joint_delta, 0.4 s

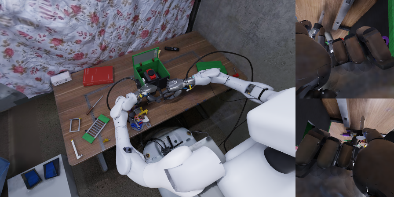R joints -37 -45 -36 -87 -47 51 -1, 440 -6 88, 6 47 -88, -61 -68 -41, 18, tips -60 -148 230, -61 -177 229, -25 -142 141, -5 -144 132, 11 -151 128. L joints 38 35 24 -82 21 -47 -39, 447 37 106, -34 -41 -85, 82 -57 -5, 32, tips -71 143 216, -72 187 220, -35 149 126, -22 154 116, -3 163 109. Camera 30 341 963, 46 -23 -86, -45 -89 0

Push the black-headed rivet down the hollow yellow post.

R522529487542492516487482l500500500 L489481511521500486505503t500500500i500500500
